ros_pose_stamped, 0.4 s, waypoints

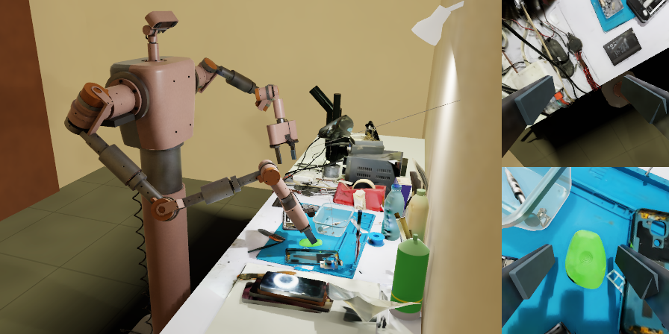R 627 -105 38, 47 24 -85, 44 -90 -1, 69. L 424 319 147, 22 -13 -97, -50 -87 0, 78. Camera 890 -1413 762, -32 88 -34, 94 34 0
right_pose: {position: {x: 0.6273, y: -0.1045, z: 0.0376}, orientation: {x: -0.938, y: -0.215, z: -0.266, w: 0.067}}
right_gripper: {position: 0.0688}
left_pose: {position: {x: 0.4236, y: 0.3185, z: 0.1471}, orientation: {x: 0.958, y: -0.255, z: 0.126, w: 0.034}}
left_gripper: {position: 0.0777}

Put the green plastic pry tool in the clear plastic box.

right_pose: {position: {x: 0.6320, y: -0.1032, z: 0.0202}, orientation: {x: -0.935, y: -0.224, z: -0.267, w: 0.065}}
right_gripper: {position: 0.0677}
left_pose: {position: {x: 0.4235, y: 0.3185, z: 0.1470}, orientation: {x: 0.958, y: -0.255, z: 0.126, w: 0.034}}
left_gripper: {position: 0.0780}
